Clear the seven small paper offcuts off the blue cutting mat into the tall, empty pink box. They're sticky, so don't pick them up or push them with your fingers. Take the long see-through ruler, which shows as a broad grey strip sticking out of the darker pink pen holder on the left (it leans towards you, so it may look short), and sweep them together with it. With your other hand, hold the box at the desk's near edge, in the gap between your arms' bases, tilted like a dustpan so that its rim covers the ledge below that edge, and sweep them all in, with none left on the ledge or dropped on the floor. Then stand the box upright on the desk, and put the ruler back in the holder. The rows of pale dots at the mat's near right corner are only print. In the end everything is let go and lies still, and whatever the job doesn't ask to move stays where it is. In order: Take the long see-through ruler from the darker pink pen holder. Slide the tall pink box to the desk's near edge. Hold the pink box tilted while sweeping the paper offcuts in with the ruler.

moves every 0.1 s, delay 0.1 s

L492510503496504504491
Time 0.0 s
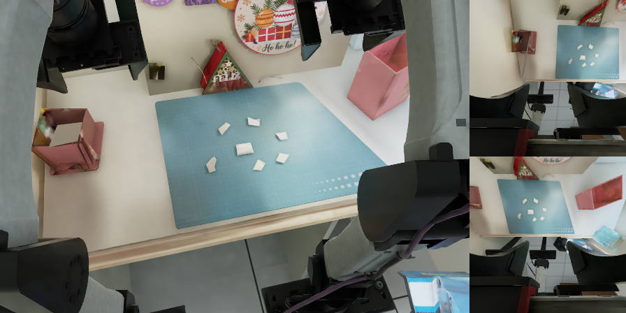C557 R538601357488587547596499526087 L456597344493587549598497519087

L484521505491508508491
L478531508487511511486
L473535511485512514491
L470534511486513515485
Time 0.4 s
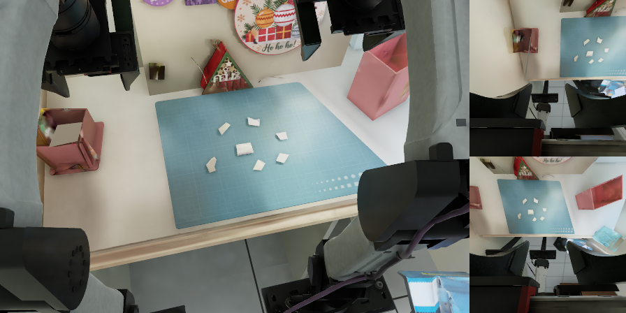C557 R538601357488587547596499526087 L453603345492590542599504512072

L469532510486514516491
L475520506491511513494
L476518506491510512491
L477517505492509512491
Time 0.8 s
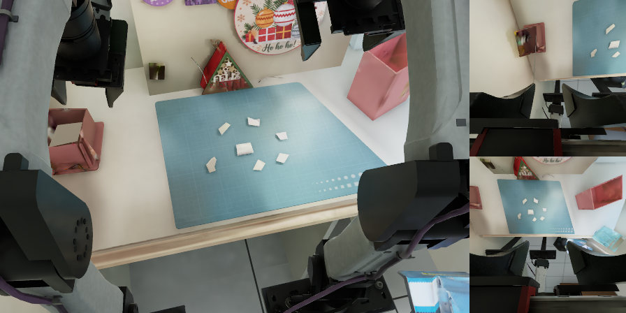C557 R538601357488587547596499526087 L448613348486594532599515498059

L477519505491508512494
L481516503492506510500
L482513503493505509492
L483511501494504508492
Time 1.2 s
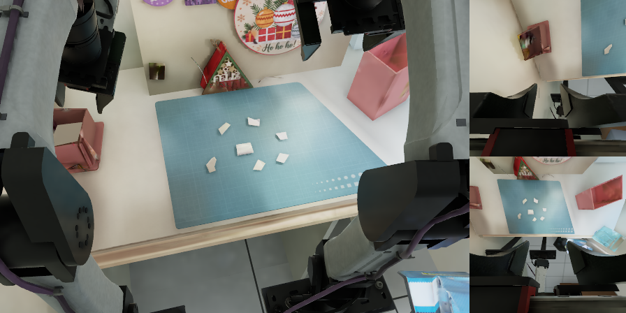C557 R538601357488587547596499526087 L444617351482594527597522489050

L484511500494504508494
L485512500493504507500
L486511500493503507500
L486510500494503507500
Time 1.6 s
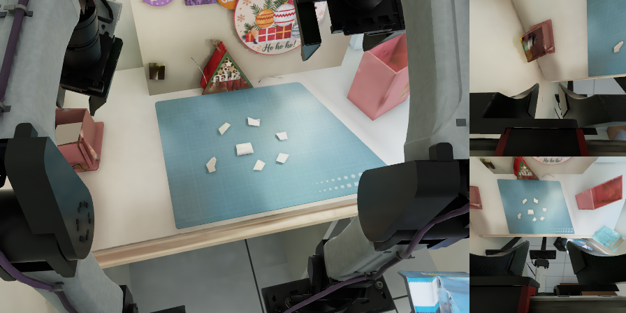C557 R538601357488587547596499526087 L442620352479595525595525484043

L486510499494503507500
L487509498494502506500
L488507498495501505500
L490505497496500505500
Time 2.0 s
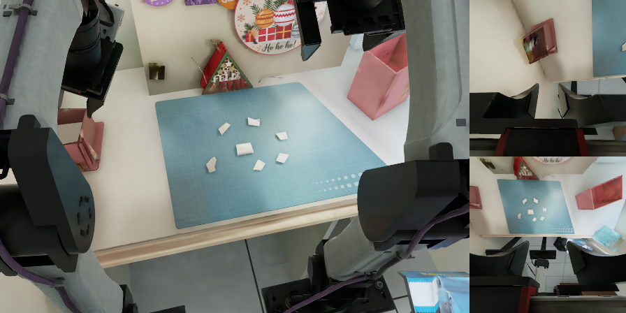C557 R538601357488587547596499526087 L440622352477594523594528481043

L491504496496500504500
L492503496496500504500
L492503496496500503500
L494503496497500503500
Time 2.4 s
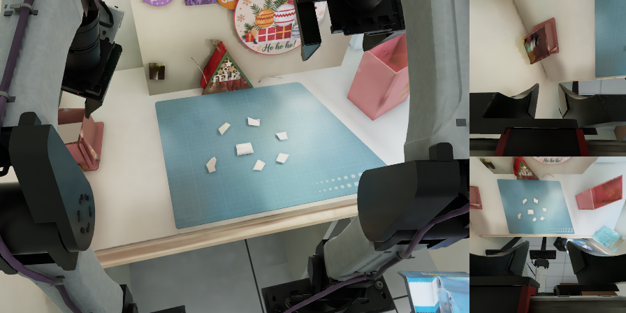C557 R538601357488587547596499526087 L439623353475594522594529480043

L496502496497500502500
L498501497
hold
hold
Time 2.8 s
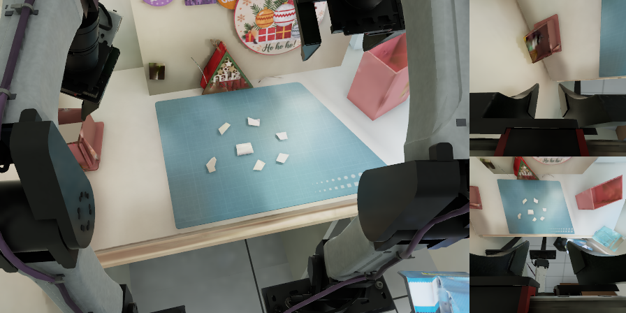C557 R538601357488587547596499526087 L438623352473594521593531480043

hold
hold
L497507496498498500489
L494512495496497500489
L493517493495497501493
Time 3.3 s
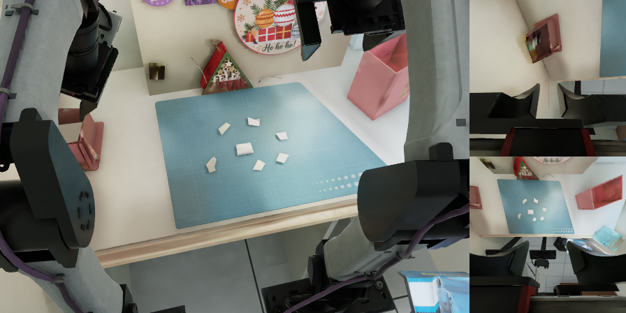C557 R538601357488587547596499526087 L437624352473594520593531480036

L495513495496497501500
L496511496497498501489
L496508499499497501489
L495510498499497501493
